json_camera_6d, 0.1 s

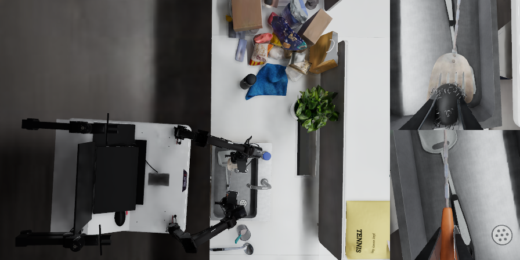R 199 400 1889, -1 -44 90, 98 16 9, 17. L 240 183 1853, -18 45 88, -98 -5 -18, 26. Camera 2000, 1 1 -100
{"right": {"position": [0.199, 0.400, 1.889], "rotation": [0.178, -0.884, -0.433, 0.984, 0.156, 0.086], "gripper": 0.017}, "left": {"position": [0.240, 0.183, 1.853], "rotation": [0.036, 0.893, -0.448, -0.983, -0.049, -0.177], "gripper": 0.026}}

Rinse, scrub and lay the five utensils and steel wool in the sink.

{"right": {"position": [0.199, 0.402, 1.890], "rotation": [0.179, -0.887, -0.426, 0.984, 0.158, 0.083], "gripper": 0.000}, "left": {"position": [0.238, 0.193, 1.862], "rotation": [0.002, 0.906, -0.423, -0.978, -0.085, -0.189], "gripper": 0.000}}
